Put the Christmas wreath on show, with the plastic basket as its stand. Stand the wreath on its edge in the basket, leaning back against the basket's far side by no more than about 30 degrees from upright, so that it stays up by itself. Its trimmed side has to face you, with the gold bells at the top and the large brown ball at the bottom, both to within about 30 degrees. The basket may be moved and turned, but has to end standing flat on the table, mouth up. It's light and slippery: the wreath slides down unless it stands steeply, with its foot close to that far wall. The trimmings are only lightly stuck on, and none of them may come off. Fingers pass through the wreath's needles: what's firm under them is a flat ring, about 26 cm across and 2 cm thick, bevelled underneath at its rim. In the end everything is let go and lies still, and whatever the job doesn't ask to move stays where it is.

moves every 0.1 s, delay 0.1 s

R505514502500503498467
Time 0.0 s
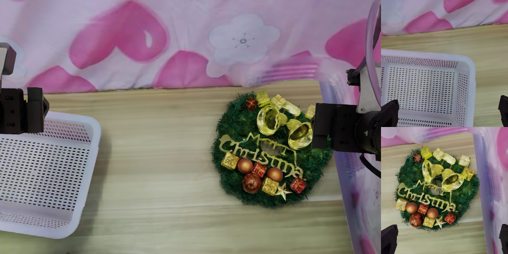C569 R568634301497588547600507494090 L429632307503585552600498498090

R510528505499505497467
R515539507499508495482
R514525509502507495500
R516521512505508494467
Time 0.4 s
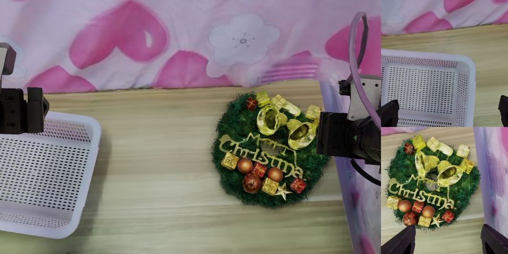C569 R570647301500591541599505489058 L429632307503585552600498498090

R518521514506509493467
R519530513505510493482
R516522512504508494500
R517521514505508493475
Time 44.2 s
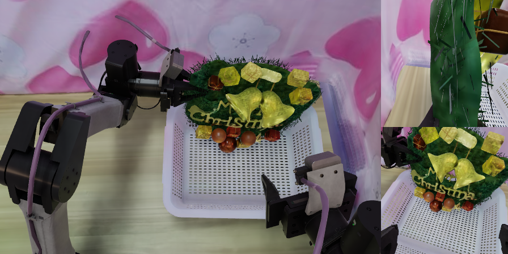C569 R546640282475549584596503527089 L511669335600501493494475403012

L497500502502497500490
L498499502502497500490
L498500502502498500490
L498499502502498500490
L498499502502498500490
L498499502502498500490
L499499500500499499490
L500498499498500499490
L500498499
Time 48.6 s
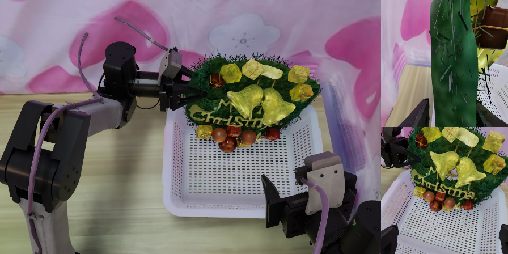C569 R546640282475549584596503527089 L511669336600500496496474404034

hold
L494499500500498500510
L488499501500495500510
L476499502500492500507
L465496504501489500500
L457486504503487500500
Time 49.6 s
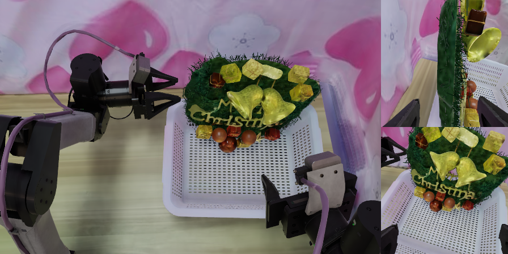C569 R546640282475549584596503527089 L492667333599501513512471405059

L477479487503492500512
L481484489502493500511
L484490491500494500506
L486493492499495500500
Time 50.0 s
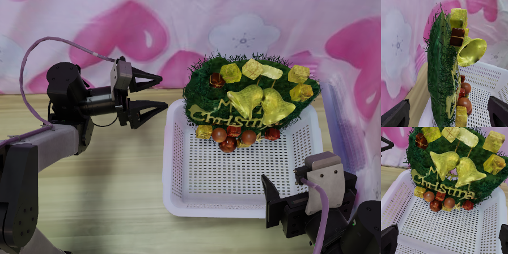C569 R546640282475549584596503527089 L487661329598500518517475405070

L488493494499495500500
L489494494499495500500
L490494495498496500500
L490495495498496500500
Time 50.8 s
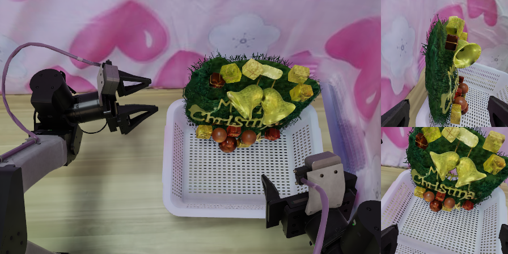C569 R546640282475549584596503527089 L483657326597500523522475406070

L496503499
L496502500
L496501500
L497500500
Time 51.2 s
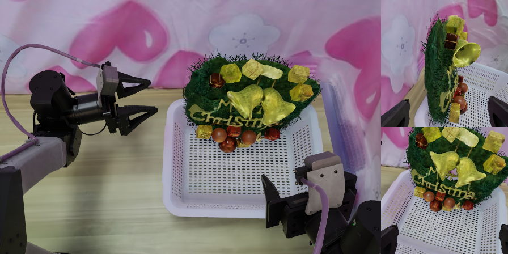C569 R546640282475549584596503527089 L482658325597500524523473406070

L498499500
L499498500
L500497500
L500497500
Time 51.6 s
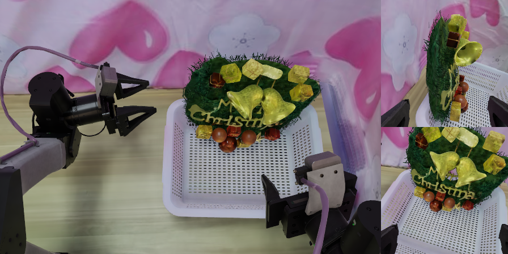C569 R546640282475549584596503527089 L482658325597500525524473407070

hold
hold
hold
hold
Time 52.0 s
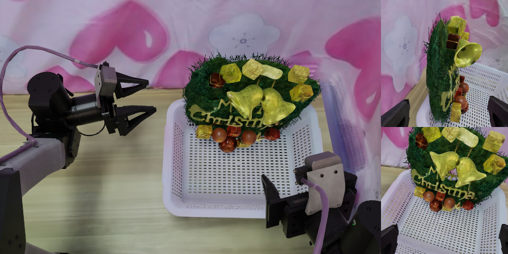C569 R546640282475549584596503527089 L482657325597500525524474407070

hold
hold
hold
hold
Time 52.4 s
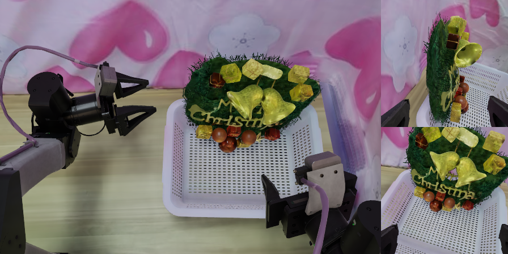C569 R546640282475549584596503527089 L482657325597500525524474407070

hold
hold
hold
hold
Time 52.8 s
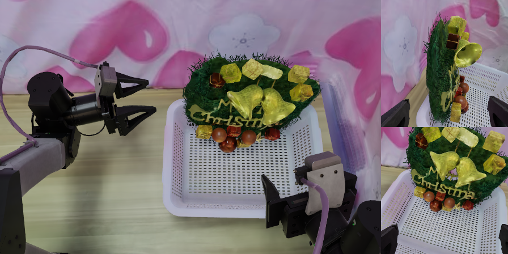C569 R546640282475549584596503527089 L482657325597500525524474407070

hold
hold
hold
hold
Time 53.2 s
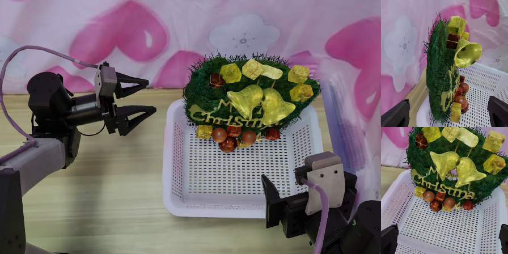C569 R546640282475549584596503527089 L482657325597500525524474407070

done
